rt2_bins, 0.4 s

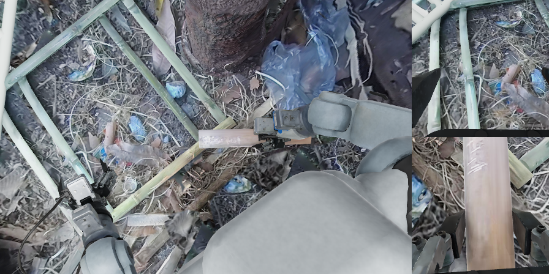R 236 -200 73, 26 41 -87, 84 -55 -1, 45. L 406 206 217, 78 -12 -62, -14 -99 2, 101. Camera 115 47 1452, 14 -10 -98, -59 -81 0

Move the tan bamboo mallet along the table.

0 130 85 127 129 127 81 255 128 128 128 128 128 128 0
